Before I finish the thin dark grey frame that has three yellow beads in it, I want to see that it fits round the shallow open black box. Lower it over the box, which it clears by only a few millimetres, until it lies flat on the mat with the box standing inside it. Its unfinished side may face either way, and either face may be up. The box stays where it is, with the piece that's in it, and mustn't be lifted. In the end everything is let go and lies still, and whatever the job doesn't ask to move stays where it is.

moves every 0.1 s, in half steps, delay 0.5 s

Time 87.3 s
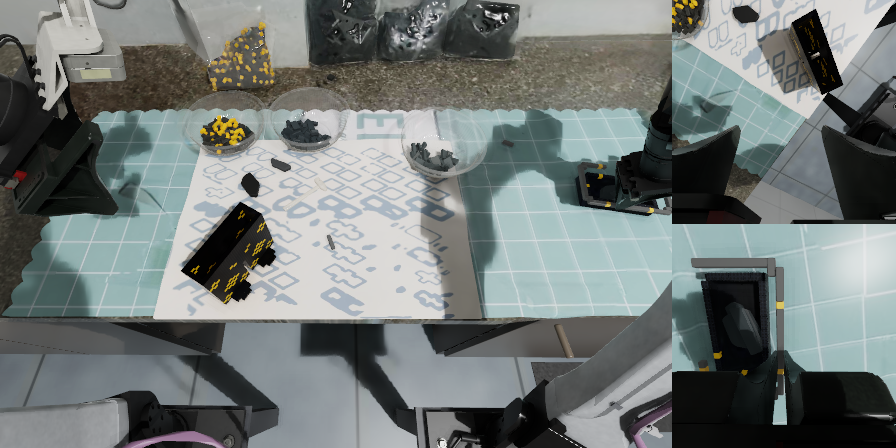C562 R625620327549587493481503402006 L433572308543586527554500416086

R500502506
R500502506
R500502506
R500502506
R500502506
R500500506
R500500506
R500500506
R503500505
R503500505
R501500504
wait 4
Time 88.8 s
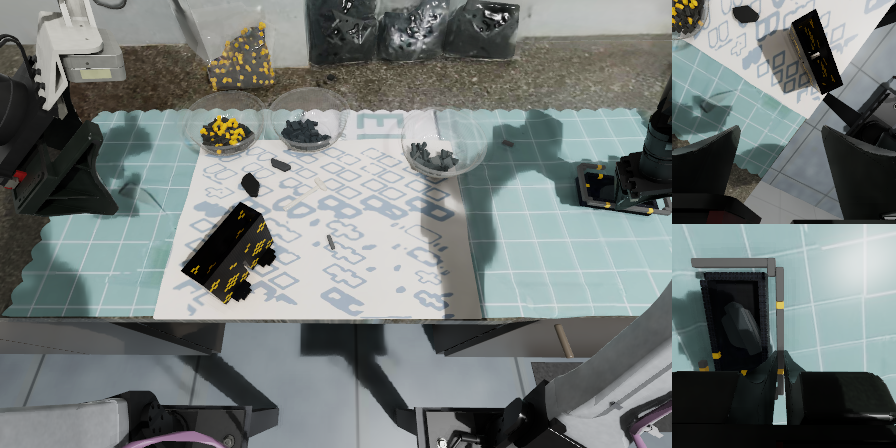C562 R626620327549587493482503402006 L433572308543586527554500416086

hold
R501508498498502501494
R502512499
R501512496
R500512494497500503494
R497514495497500503494
R498514493
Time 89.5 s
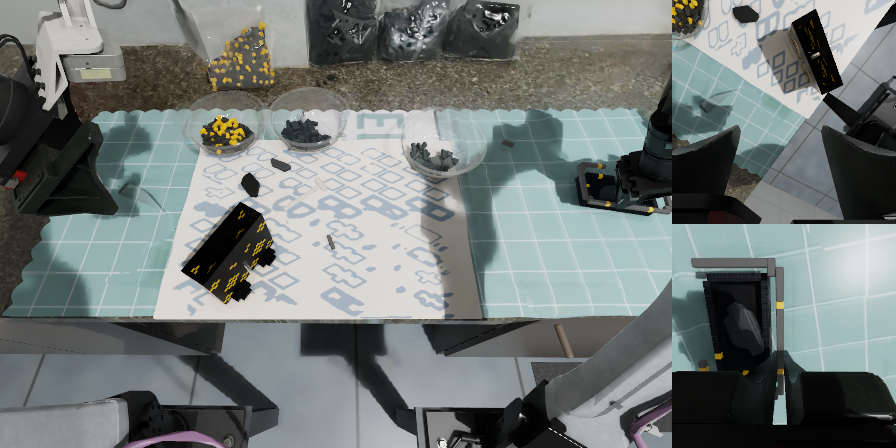C562 R626620328549587493482503402006 L433572308543586527554500416086

R498516493495500503494
R498516493
R500514494
R500508494
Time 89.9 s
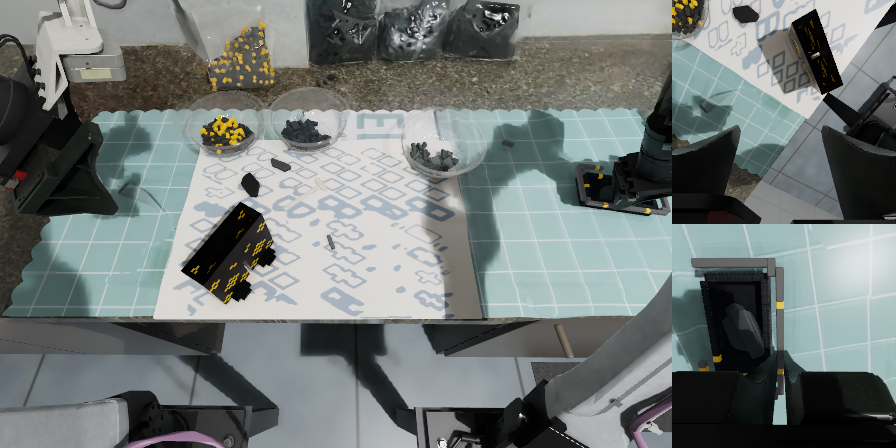C562 R626622328548587492482502402006 L433572308543586527554500416086

R500506494
R500504494
R500504494
R500504494
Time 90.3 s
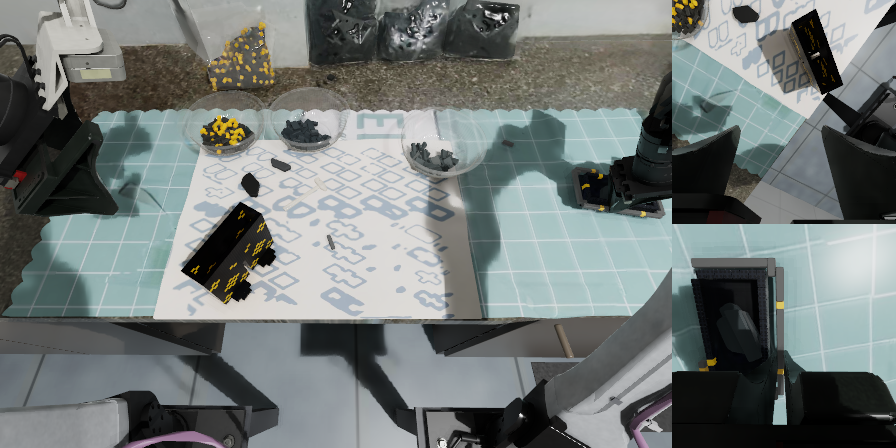C562 R625624327547588491482500402006 L433572308543586527554500416086

R500504494
R500504494
R498504493
R498504493
R498504493
R500504494
R500502494
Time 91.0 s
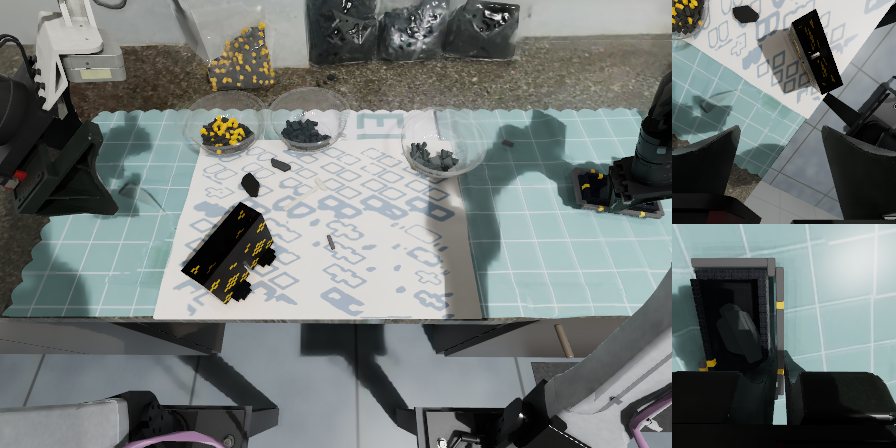C562 R626624328548588491482500402006 L433572308543586527554500416086

hold
hold
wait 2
R504504501
R503510503
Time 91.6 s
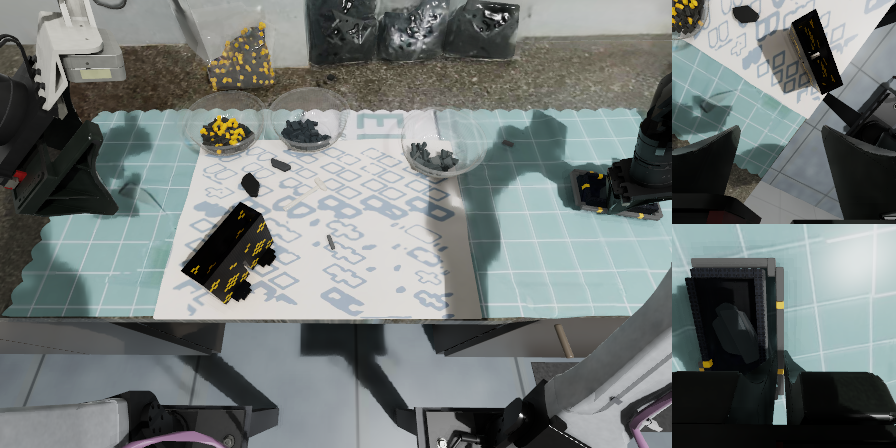C562 R625625327547588490482499402006 L433572308543586527554500416086

R502516501
R502522501
R501522498
R499520496
R499516496495502503514
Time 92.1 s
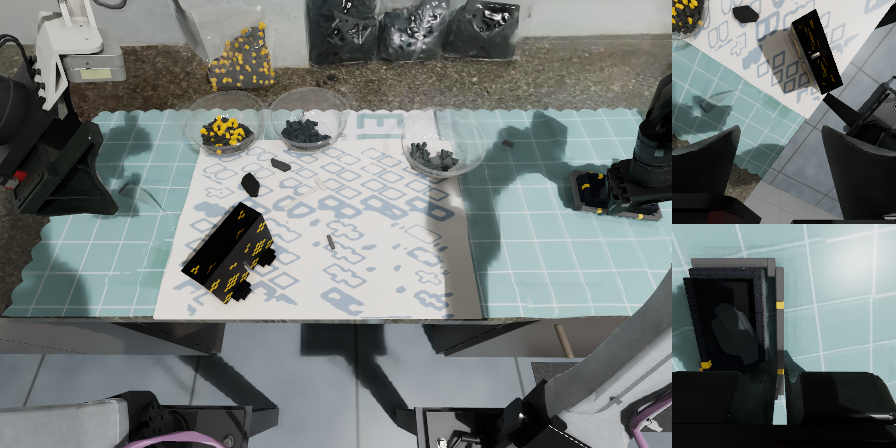C562 R626625327548588491482500402006 L433572308543586527554500416086

R499514496496502501505
R501512498
R501508498498502501495
R501506498
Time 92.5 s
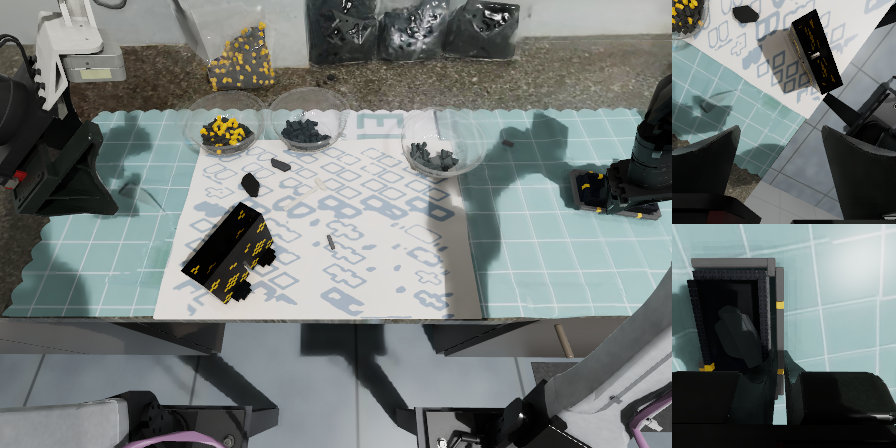C562 R626626328548587492482501402006 L433572308543586527554500416086

hold
R503498503
R506474508507500496500
R509452513512500493500
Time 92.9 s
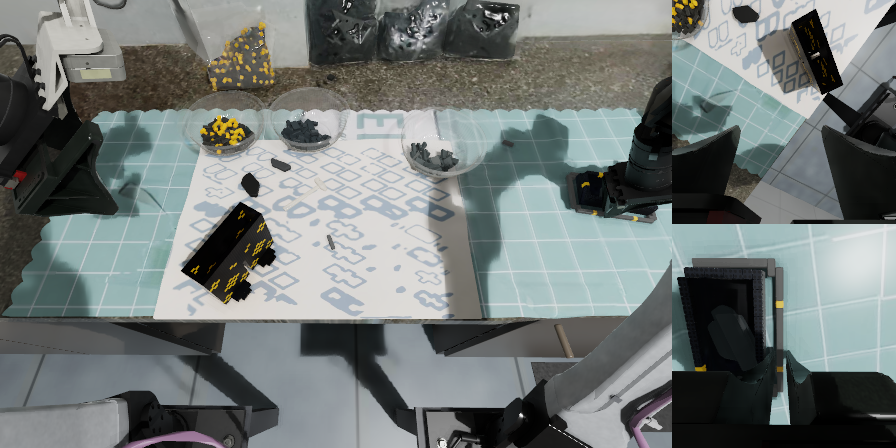C562 R626628327547588491482499402011 L433572308543586527554500416086

R511426515517500490500
R512398518522500485500
R513366520527500484500
R512348518524500486500
R510350517519500489540
R510356519518500488540
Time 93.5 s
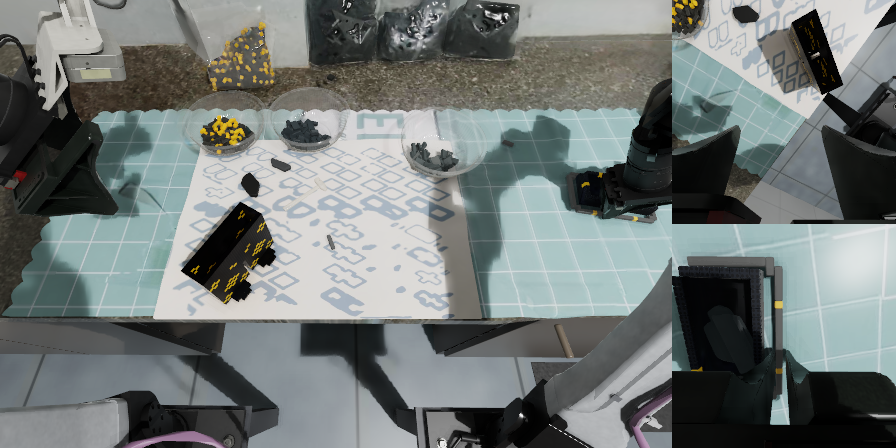C562 R626628327547588491482499402010 L433572308543586527554500416086

R508378517517500490540
R507394514515500489538
R506418510515500491529
R504436509515500491511
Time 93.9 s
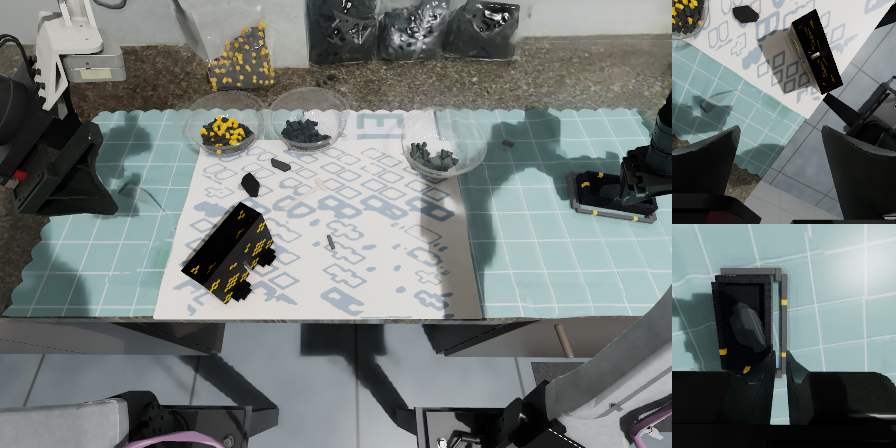C562 R626613328550586496481506402027 L433572308543586527554500416086

R502448507512500493500
R501448504512500493500
R503448505512500493500
R503448505512500493500
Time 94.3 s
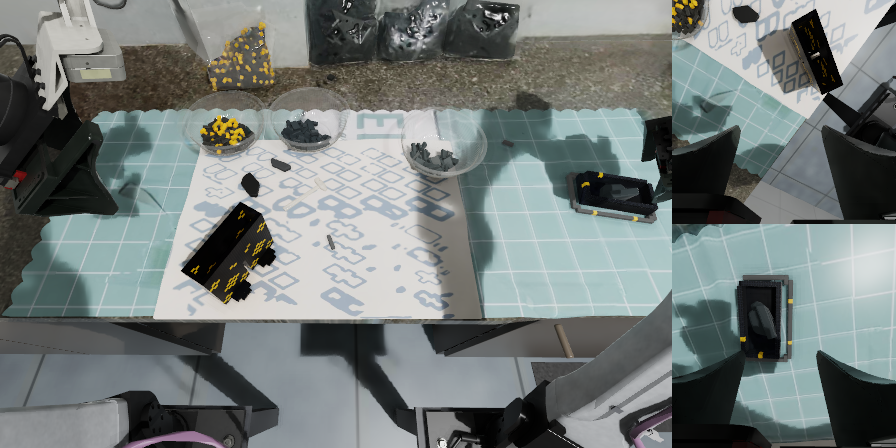C562 R627602329551586497482508402086 L433572308543586527554500416086

R501454504510500494500
R501468504507500496500
R499490502
hold
R500506500
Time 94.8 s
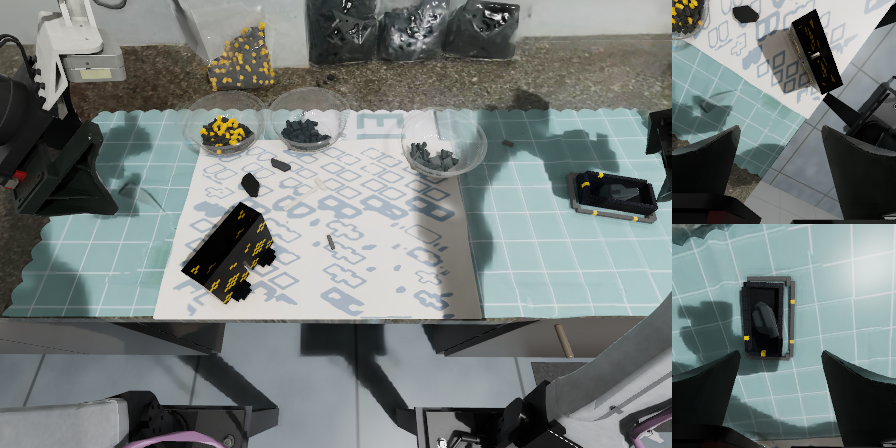C562 R627600330552585499482510402086 L433572308543586527554500416086

R500506500
R500506500
R498506499
R500506500
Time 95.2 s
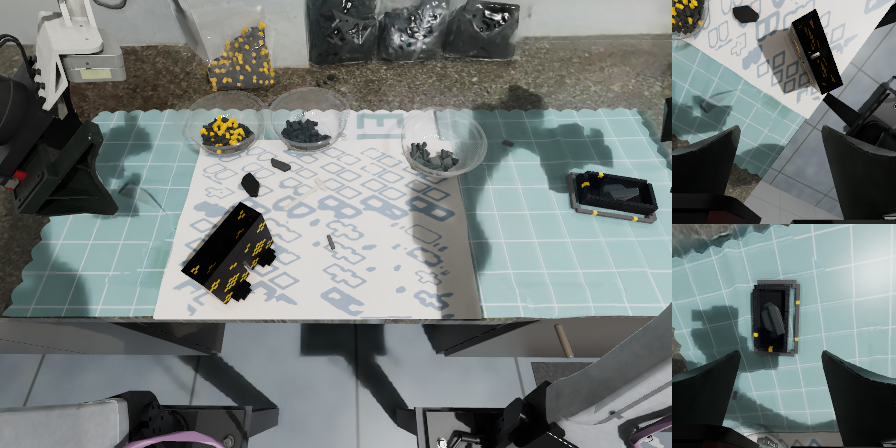C562 R627595330554584502482514403086 L433572308543586527554500416086

R500506500
R500506500
R498506499
R498506499
R498506499
R498506499
R498506499
R498506499
R498506499
R498506499
R498506499
R498506499
R498506499
R500504500
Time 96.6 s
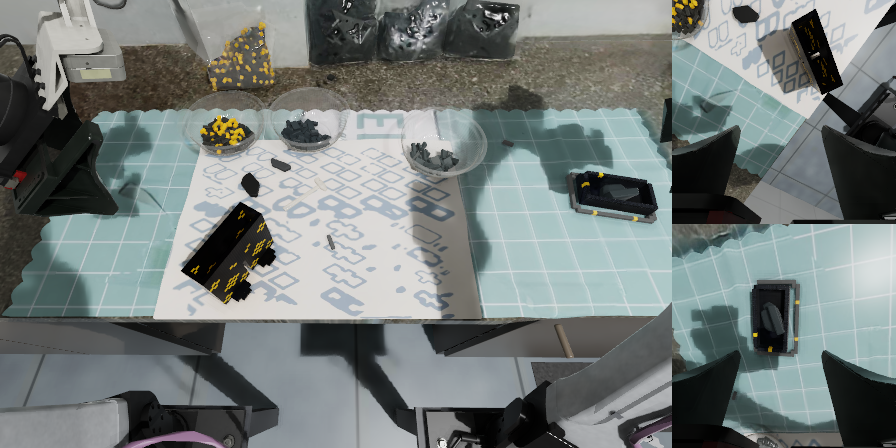C562 R627595330554584502482513403086 L433572308543586527554500416086

done
